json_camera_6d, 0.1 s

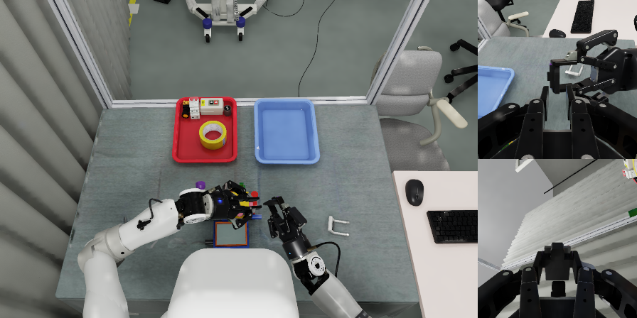R 108 130 1086, -43 -88 20, -55 43 72, 40. L 47 126 1044, 81 3 59, 22 91 -36, 22. Camera 1292, 0 -49 -87
{"right": {"position": [0.108, 0.130, 1.086], "rotation": [0.717, -0.197, 0.669, -0.552, 0.425, 0.717], "gripper": 0.040}, "left": {"position": [0.047, 0.126, 1.044], "rotation": [0.546, -0.419, -0.725, 0.223, 0.908, -0.356], "gripper": 0.022}}

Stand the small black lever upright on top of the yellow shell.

{"right": {"position": [0.108, 0.130, 1.086], "rotation": [0.717, -0.197, 0.669, -0.552, 0.425, 0.717], "gripper": 0.000}, "left": {"position": [0.050, 0.126, 1.043], "rotation": [0.548, -0.419, -0.724, 0.219, 0.907, -0.359], "gripper": 0.023}}
